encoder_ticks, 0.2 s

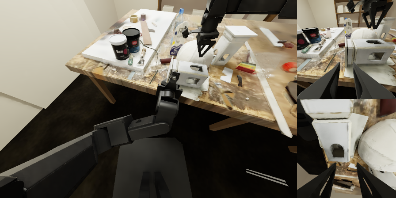R joints -102 31 117 -62 -101 49 86, 638 -245 172, -11 -15 -98, 97 -24 -7, 51. L joints 24 -2 -74 106 -16 59 -55, 500 -80 109, 96 -23 -17, -24 -97 -4, 32. Torso joints 127. Base. Camera 216 26 418, 51 0 -86, -1 -100 0
882,2401,3374,1342,901,2607,3022,51,2325,2023,1206,3256,1861,2716,1424,32,127,0,0,2048

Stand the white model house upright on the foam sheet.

883,2401,3374,1341,930,2604,2993,53,2330,2023,1207,3233,1913,2722,1467,32,127,0,0,2048
